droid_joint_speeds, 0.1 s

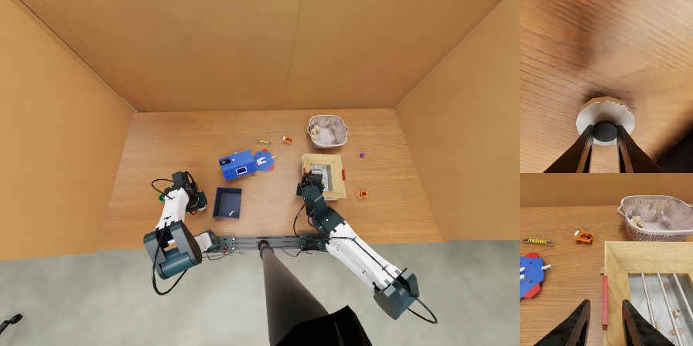R joints 34 46 21 -7 34 18, 272 -180 161, 90 -8 -43, -8 -100 2, 27. L joints 22 79 39 -50 0 1, 178 320 33, -2 -2 -100, 36 -93 1, 19. Camera 19 35 896, 35 -1 -94, -2 -100 0

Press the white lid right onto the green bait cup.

[0.00, 0.00, 0.00, 0.00, 0.00, 0.00, 0.69, 0.20, -0.06, 0.56, -0.79, 0.00, 0.19, 1.00]
